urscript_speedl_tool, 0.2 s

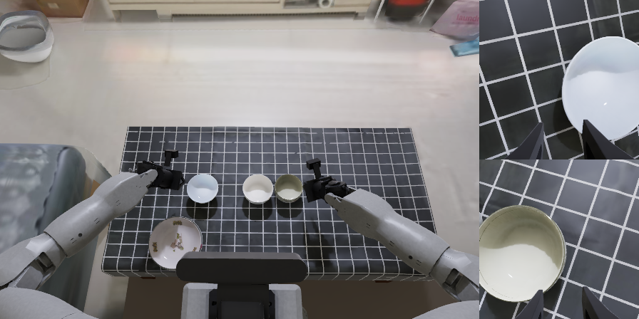R 232 1191 493, -25 84 48, 94 8 33, 29. L -240 1191 512, 34 91 25, 93 -27 -26, 29. Camera 1307, -1 89 45, 100 2 0

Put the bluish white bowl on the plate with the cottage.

speedl(in_tool([0.010, -0.001, -0.002, 0.03, -0.02, -0.02]), a=5) # right
rq_move(169) # right
speedl(in_tool([0.015, -0.020, 0.068, 0.01, 0.01, 0.00]), a=5) # left
rq_move(171) # left
